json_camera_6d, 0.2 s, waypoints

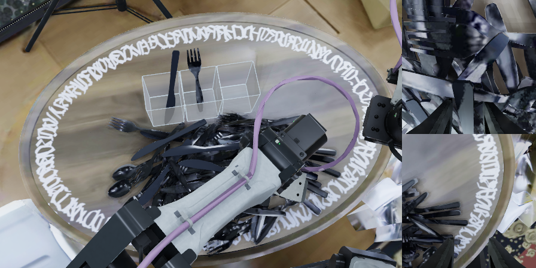R 305 -7 681, 6 9 99, 96 27 -9, 29. L 90 78 771, -5 14 99, -24 96 -15, 25. Camera 805, 0 -33 -95
{"right": {"position": [0.305, -0.007, 0.681], "rotation": [0.273, -0.959, 0.073, 0.960, 0.266, -0.087], "gripper": 0.029}, "left": {"position": [0.090, 0.078, 0.771], "rotation": [0.970, 0.243, 0.019, -0.238, 0.960, -0.149], "gripper": 0.025}}

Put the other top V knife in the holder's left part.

{"right": {"position": [0.305, -0.007, 0.681], "rotation": [0.272, -0.960, 0.072, 0.960, 0.266, -0.087], "gripper": 0.030}, "left": {"position": [0.086, 0.078, 0.776], "rotation": [0.970, 0.239, 0.034, -0.232, 0.961, -0.148], "gripper": 0.000}}
